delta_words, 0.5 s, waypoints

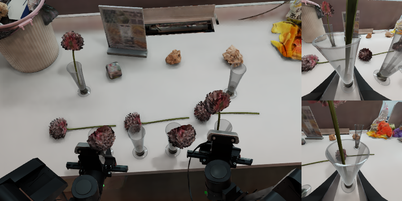R 166 776 366, 16 22 96, 99 1 -16, 35. L -173 790 352, 8 17 98, 100 -1 -8, 32. Camera 849, -3 84 54, 100 4 0

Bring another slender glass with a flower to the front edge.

R left 1 down 8 near 2 tipnear 2 ccw 1 tipright 1 open 35 L left 2 down 8 near 2 tipnear 2 tipleft 1 open 38
